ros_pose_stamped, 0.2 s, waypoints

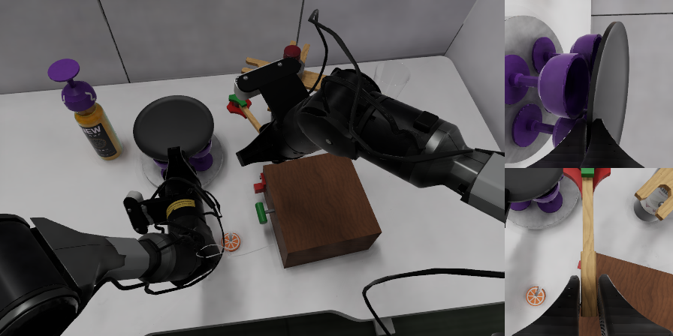R 334 -63 227, 45 21 -87, 40 -92 -1, 11. L 391 95 112, 94 11 -33, 33 4 94, 4. Camera 17 1 694, 51 -5 -86, -10 -99 0
right_pose: {position: {x: 0.3338, y: -0.0626, z: 0.2267}, orientation: {x: -0.946, y: -0.194, z: -0.252, w: 0.059}}
right_gripper: {position: 0.0108}
left_pose: {position: {x: 0.3911, y: 0.0945, z: 0.1118}, orientation: {x: 0.543, y: 0.609, z: 0.430, w: 0.386}}
left_gripper: {position: 0.0038}

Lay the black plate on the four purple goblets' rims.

right_pose: {position: {x: 0.3501, y: -0.0375, z: 0.2418}, orientation: {x: -0.948, y: -0.152, z: -0.238, w: 0.147}}
right_gripper: {position: 0.0000}
left_pose: {position: {x: 0.3900, y: 0.0934, z: 0.1004}, orientation: {x: 0.545, y: 0.610, z: 0.428, w: 0.384}}
left_gripper: {position: 0.0000}
